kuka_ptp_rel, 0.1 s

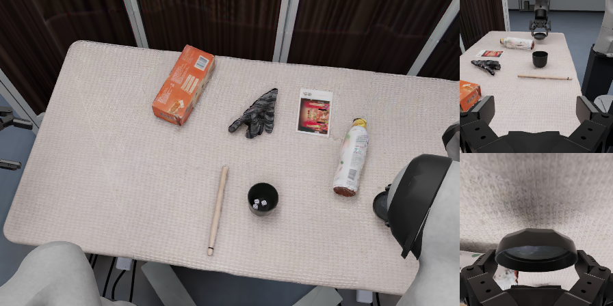R joints 16 21 -38 -137 55 118 -23, 410 -306 59, -4 61 -79, -100 -6 1, 80. L joints -55 -43 111 -118 -12 86 83, 305 500 244, 14 -93 -34, -99 -15 1, 85. Camera -3 -6 1059, 42 9 -90, 21 -98 0

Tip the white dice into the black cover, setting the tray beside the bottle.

R: PTP_REL {A1 -1.01, A2 1.19, A3 0.50, A4 0.76, A5 0.65, A6 -1.03, A7 -1.00}
R: GRIP(40.5)
L: GRIP(85.0)
